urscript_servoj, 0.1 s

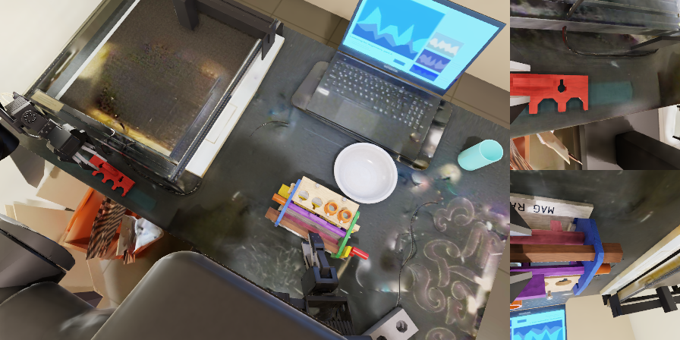R joints 13 -52 60 -122 47 31 -9, 269 -84 99, 75 50 -43, 50 0 87, 37. L joints 15 54 10 -46 -13 -58 -78, 181 530 62, -4 -49 -87, -100 9 0, 25. Camera 166 16 899, 24 13 -96, 49 -87 0
servoj([0.2200, -0.9101, 1.0447, -2.1351, 0.8203, 0.5379, -0.1493]) # right
rq_move(167) # right
servoj([0.2558, 0.9346, 0.1711, -0.7947, -0.2185, -1.0090, -1.3660]) # left
rq_move(195) # left

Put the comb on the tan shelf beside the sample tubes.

servoj([0.2123, -0.9007, 1.0473, -2.1249, 0.8219, 0.5351, -0.1441]) # right
rq_move(169) # right
rq_move(196) # left
